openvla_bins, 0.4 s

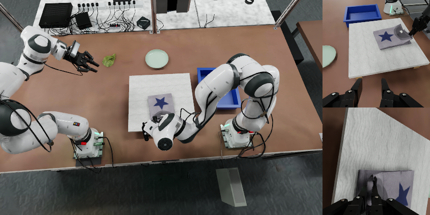R -41 95 1087, -18 -23 96, -21 -94 -27, 12. L -396 -240 1000, 72 35 60, -14 92 -37, 36. Camera 1193, 0 -38 -93

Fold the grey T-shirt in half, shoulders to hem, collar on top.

129 129 130 128 130 128 91 128 128 128 128 128 128 103
